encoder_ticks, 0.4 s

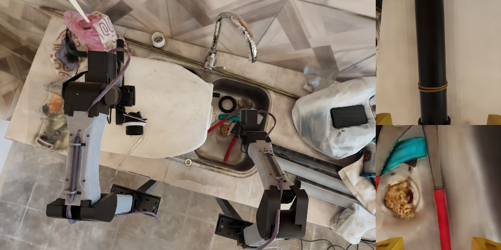R joints 15 119 72 -29 10 29, 404 -145 -18, 26 -10 -96, -26 -96 3, 40. L joints 12 103 107 -77 -9 -1, 374 335 230, 24 22 -95, 27 -95 -15, 58. Camera 258 67 858, 12 3 -99, 26 -97 0
2224,3406,2862,1715,2160,2381,40,2184,3216,3261,1167,1945,2033,58

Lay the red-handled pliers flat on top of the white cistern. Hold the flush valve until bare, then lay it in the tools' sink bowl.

2244,3537,2926,1787,2184,2425,39,2185,3220,3278,1175,1933,2024,57
